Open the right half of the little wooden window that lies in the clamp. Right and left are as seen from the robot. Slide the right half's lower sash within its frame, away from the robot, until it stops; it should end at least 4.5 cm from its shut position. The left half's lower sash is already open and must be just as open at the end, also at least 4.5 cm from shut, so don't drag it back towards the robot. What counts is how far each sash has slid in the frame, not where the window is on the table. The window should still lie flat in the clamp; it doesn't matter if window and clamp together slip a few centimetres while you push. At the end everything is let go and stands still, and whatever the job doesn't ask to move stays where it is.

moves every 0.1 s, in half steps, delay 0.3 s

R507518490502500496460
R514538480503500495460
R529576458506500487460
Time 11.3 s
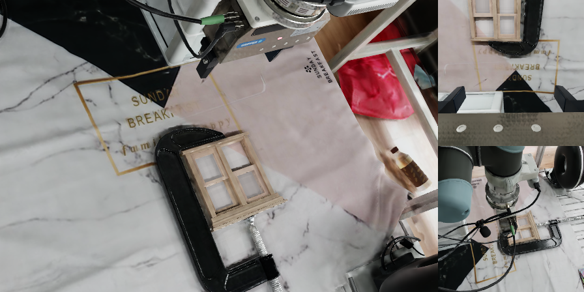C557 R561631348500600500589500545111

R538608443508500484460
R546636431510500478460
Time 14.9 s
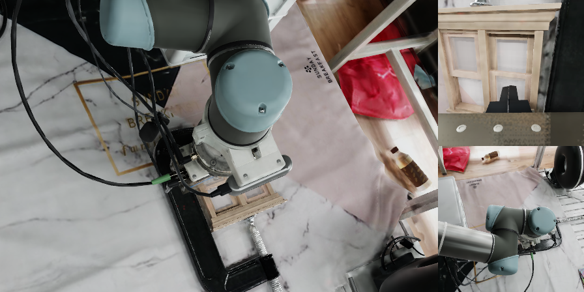C557 R574685328525596512586473543000

R525504456
R522504462
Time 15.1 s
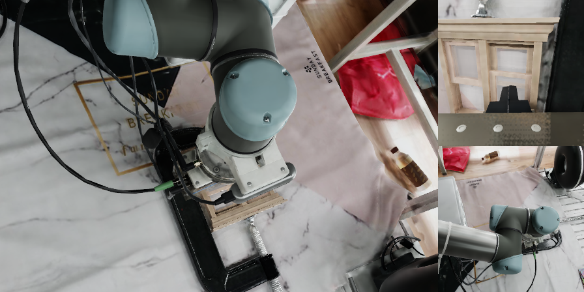C557 R575685326525596512586473543000

R518504471
R514504480
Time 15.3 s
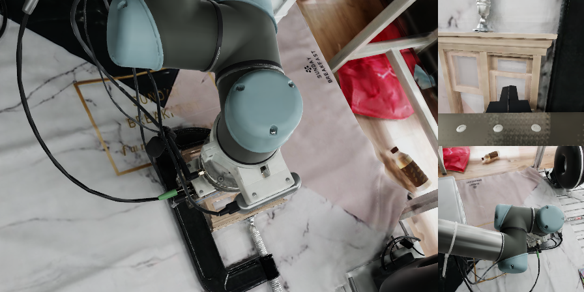C557 R577685323525596512586473543000

R510504489
R506504492
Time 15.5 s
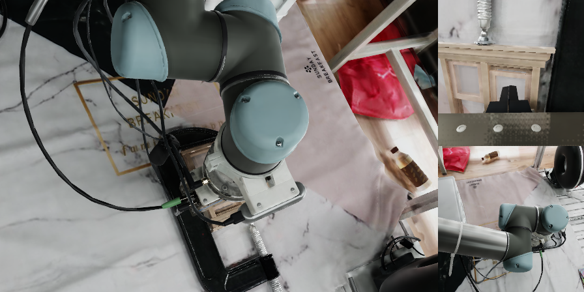C557 R578685320525596512586473543000

R504504497
R503504499
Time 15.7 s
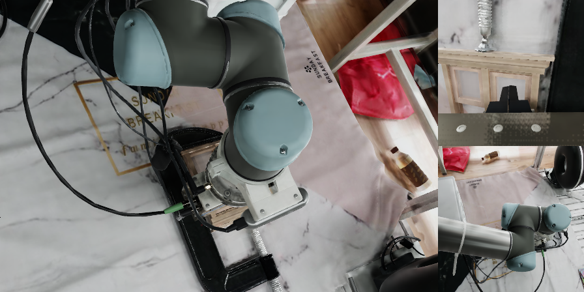C557 R579685318525596512586473543000

R502504501
R502504501
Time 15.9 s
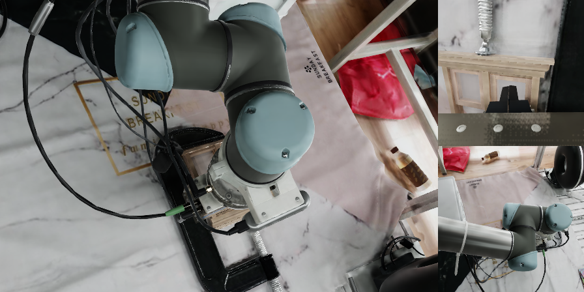C557 R579685318525596512586473543000

R501504503
R501504503
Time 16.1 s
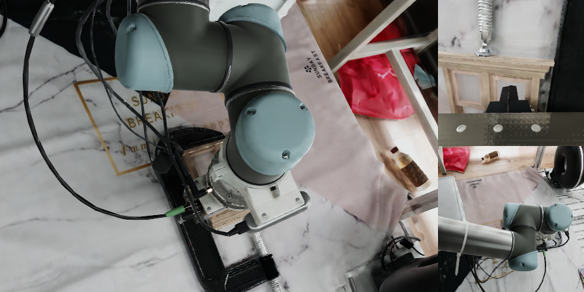C557 R579685318525596512586473543000

R501504503
R501504503
R501504503
R501504503
R501504503
R503498499
R504490497
R502468496
R497444496
R481412493500500500540
R462382491500500500540
R438374486500500500540
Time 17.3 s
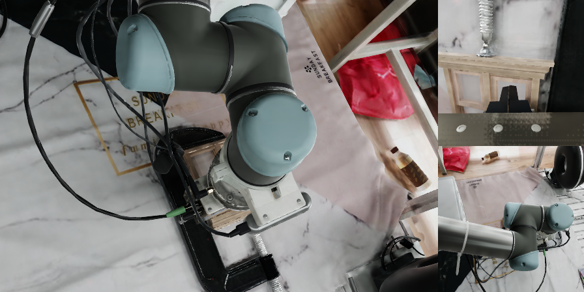C557 R580684317524596512586473543000

R420372482500500500540
R424396484500500500540
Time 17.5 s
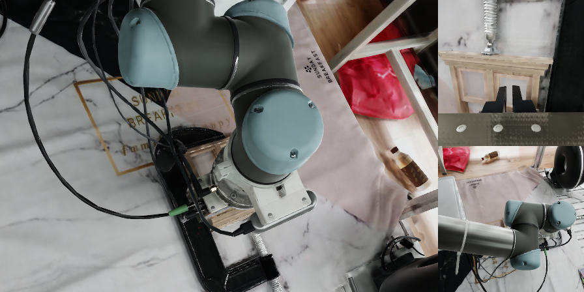C557 R580682317524596513586472543008

R432420486500500500540
R451446490500500500540
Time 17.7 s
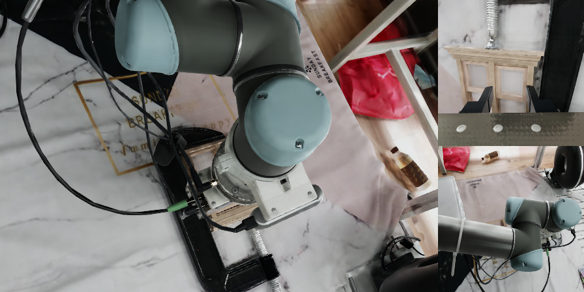C557 R576673316525596513586472543047

R469466494500500500527
R484480497498500499514
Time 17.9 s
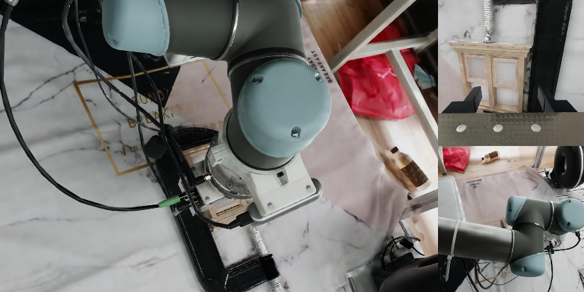C557 R571666315525596513586472543077

R492488498
R496492500
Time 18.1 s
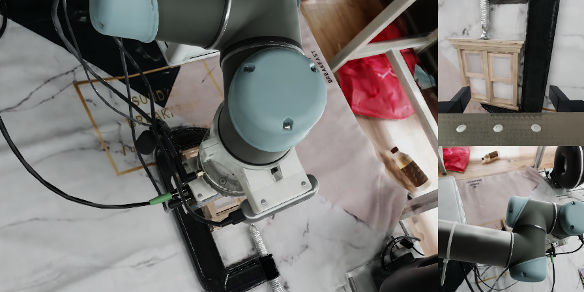C557 R568663315525596513586472543097

R497494501
hold
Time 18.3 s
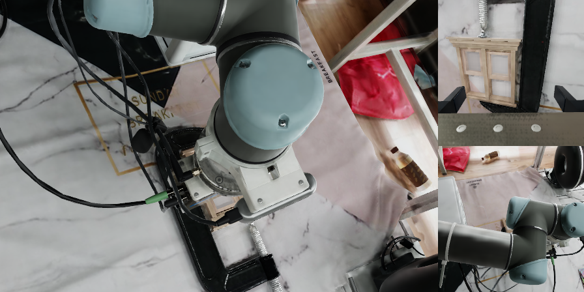C557 R567662314525596513586472543110

hold
hold
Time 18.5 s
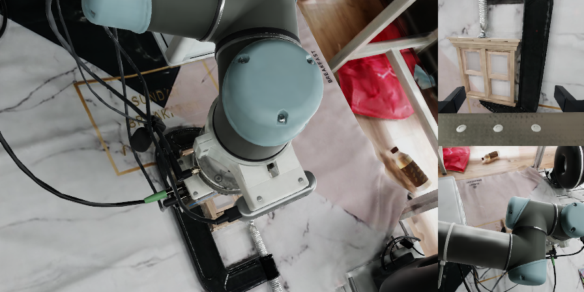C557 R566661314525596512586472543110

hold
hold
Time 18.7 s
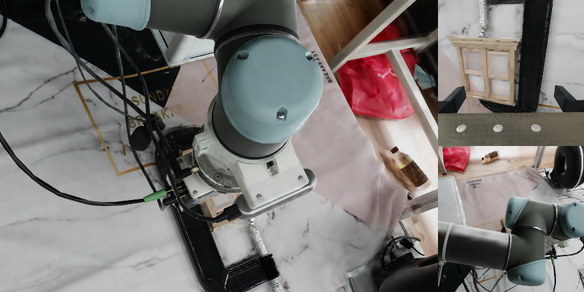C557 R566660314525596512586472543110

hold
hold
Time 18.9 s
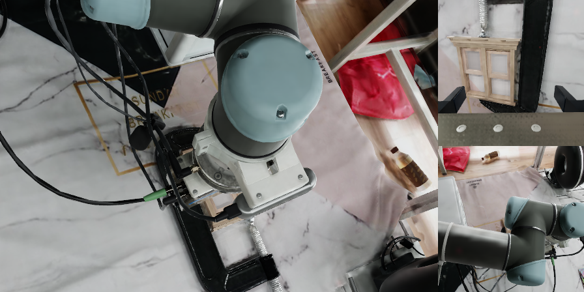C557 R566660314525596512586472543110

hold
hold
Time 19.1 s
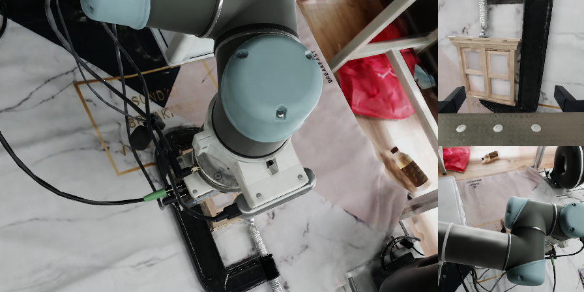C557 R566660314525596512586472543110

hold
hold
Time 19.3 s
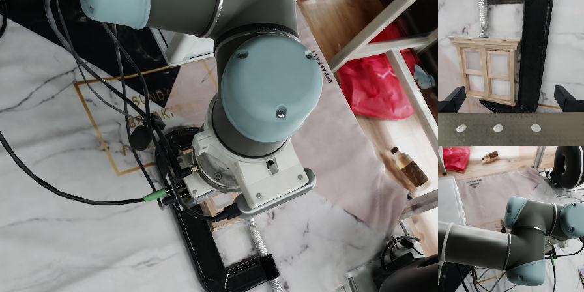C557 R566660314525596512586472543110

hold
hold
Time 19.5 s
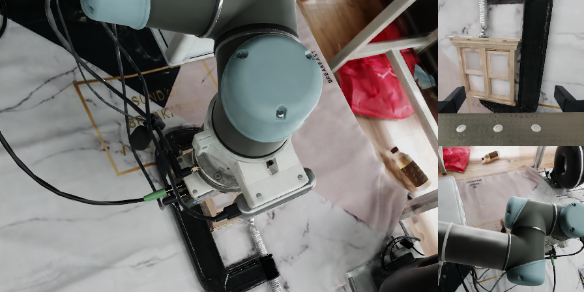C557 R566660314525596512586472543110

hold
hold
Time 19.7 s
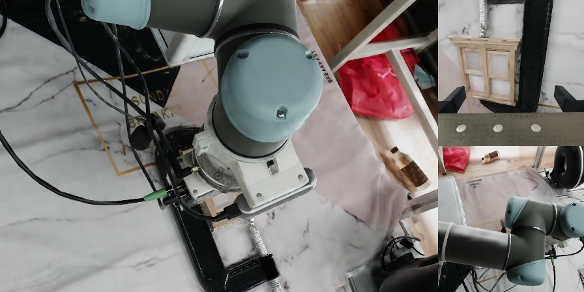C557 R566660314525596512586472543110

hold
hold
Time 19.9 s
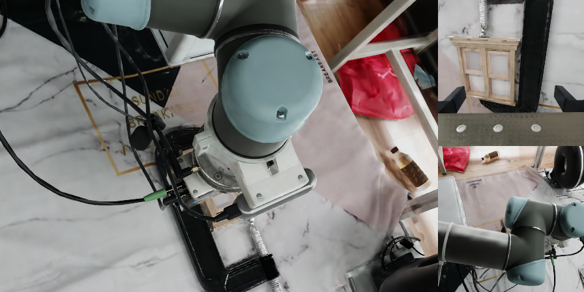C557 R566661314525596512586472543110

done
